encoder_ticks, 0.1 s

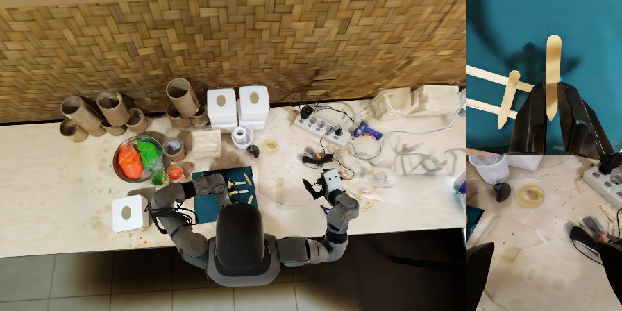R joints -9 -46 -48 -39 7 81 76, 241 -275 200, 74 33 -59, 38 -92 -4, 82. L joints -85 54 -92 -13 5 -2 -68, 203 72 41, -16 -6 -99, -35 94 0, 9. Camera 45 23 1089, 30 0 -95, -3 -100 -1
1942,1523,1500,1606,2132,2969,2918,82,1081,2661,998,1897,2100,2025,1277,9

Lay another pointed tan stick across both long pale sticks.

1942,1523,1500,1606,2132,2969,2918,82,1039,2545,996,2203,2111,1688,1259,0
